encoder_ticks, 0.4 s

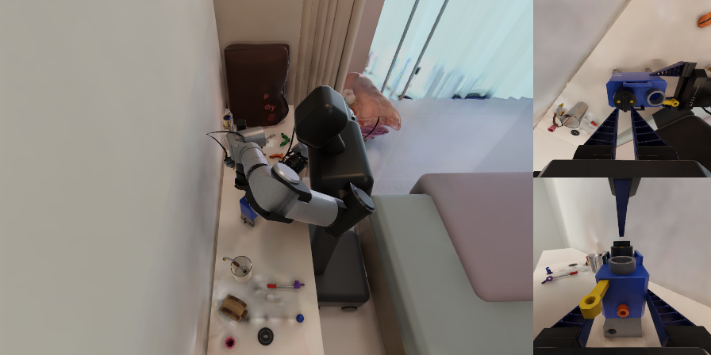R joints 27 -48 32 -137 -157 11 127, 248 -35 101, 65 76 1, 76 -65 0, 76. L joints 44 173 80 -100 129 76 56, 300 22 197, 0 0 -100, -65 -76 0, 24. Camera 231 654 1118, 1 -61 -79, -100 -1 0
2350,1505,2408,493,258,2174,3491,76,2547,4017,2963,912,3521,2908,2691,24

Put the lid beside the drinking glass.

2350,1505,2408,493,258,2174,3491,35,2562,4025,2952,895,3506,2882,2680,22
